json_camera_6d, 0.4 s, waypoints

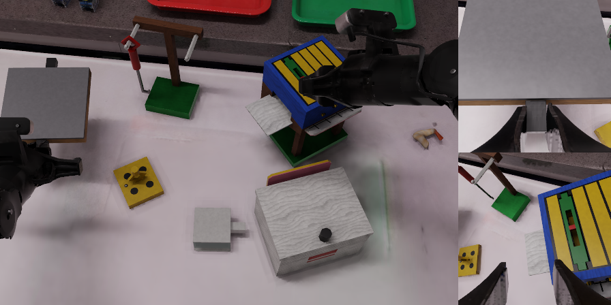R 124 -101 654, -54 -12 83, 84 -13 53, 35. L -299 -4 717, -8 -37 93, 100 -2 8, 16. Camera 752, 0 -51 -86
{"right": {"position": [0.124, -0.101, 0.654], "rotation": [-0.046, -0.985, -0.168, 0.839, -0.129, 0.529], "gripper": 0.035}, "left": {"position": [-0.299, -0.004, 0.717], "rotation": [0.010, -0.929, -0.369, 0.997, -0.021, 0.078], "gripper": 0.016}}

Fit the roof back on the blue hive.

{"right": {"position": [0.109, -0.062, 0.605], "rotation": [0.220, -0.957, 0.190, 0.635, 0.288, 0.717], "gripper": 0.036}, "left": {"position": [-0.168, -0.066, 0.646], "rotation": [0.244, -0.860, -0.448, 0.943, 0.318, -0.096], "gripper": 0.000}}
